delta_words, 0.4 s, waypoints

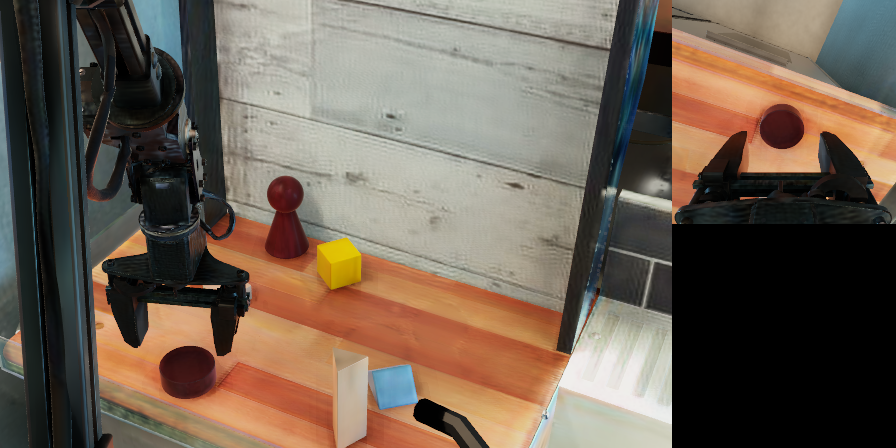R -110 463 535, -1 100 3, -99 -1 13, 56. Camera 513, 0 57 82, 100 0 0

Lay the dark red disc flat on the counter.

R right 1 down 6 near 3 tipnear 2
